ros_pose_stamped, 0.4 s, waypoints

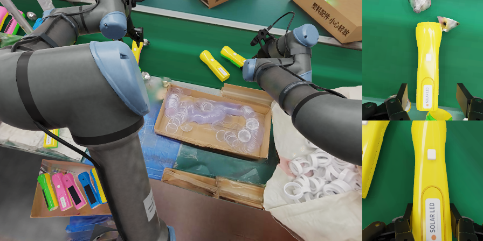R 834 -102 13, 26 42 -87, 85 -52 0, 45. L 771 409 97, 17 2 -98, 13 -99 0, 63. Camera 147 68 768, 42 8 -90, 20 -98 1
right_pose: {position: {x: 0.8343, y: -0.1019, z: 0.0125}, orientation: {x: -0.844, y: -0.472, z: -0.222, w: 0.125}}
right_gripper: {position: 0.0449}
left_pose: {position: {x: 0.7713, y: 0.4091, z: 0.0971}, orientation: {x: -0.994, y: -0.065, z: -0.087, w: 0.003}}
left_gripper: {position: 0.0625}

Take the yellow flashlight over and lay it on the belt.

right_pose: {position: {x: 0.8336, y: -0.1020, z: 0.0096}, orientation: {x: -0.844, y: -0.472, z: -0.221, w: 0.125}}
right_gripper: {position: 0.0052}
left_pose: {position: {x: 0.7701, y: 0.4091, z: 0.0967}, orientation: {x: -0.994, y: -0.063, z: -0.084, w: 0.002}}
left_gripper: {position: 0.0624}
